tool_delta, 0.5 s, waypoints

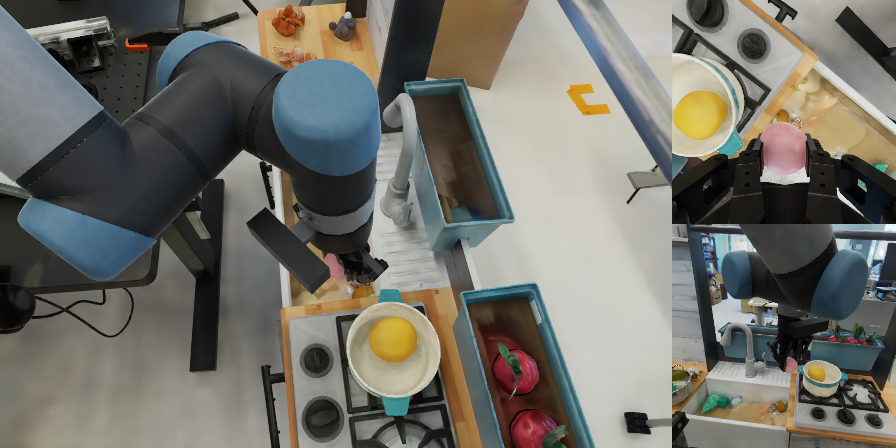R 13 520 213, 5 100 1, -70 3 71, 32. Camera 669, 1 89 46, 100 -1 0

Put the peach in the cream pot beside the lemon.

R535394527496505462469
